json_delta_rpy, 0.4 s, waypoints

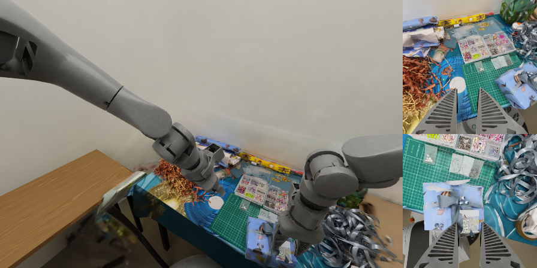R 143 -242 104, 2 -1 -100, -28 -96 0, 50. L 313 -36 175, 33 -37 -87, -74 -67 0, 45. Base. Camera -118 25 675, 86 0 -51, 0 -100 0

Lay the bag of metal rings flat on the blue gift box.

{"right": {"position": {"x": 43.9, "y": -17.9, "z": 19.8}, "rotation": {"roll": 0.6, "pitch": -0.3, "yaw": -4.6}, "grip": 0.34}, "left": {"position": {"x": -0.2, "y": 0.2, "z": -0.2}}, "base": {"forward": -0.2, "left": 0.0, "turn_left": 0.0}}
